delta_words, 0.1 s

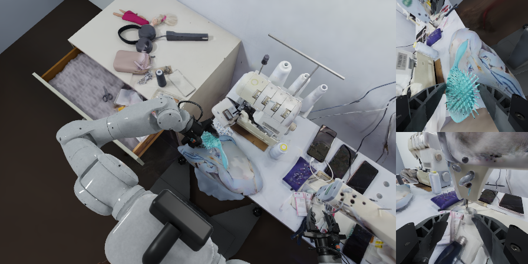R 470 988 -13, 6 30 95, 100 0 -7, 49. L 50 936 262, 60 78 -18, -75 48 -46, 59. Camera 1044, 0 95 31, 100 0 0

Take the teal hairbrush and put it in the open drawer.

R right 14 up 1 near 12 cw 2 open 1 L right 0 tipaway 0 close 41
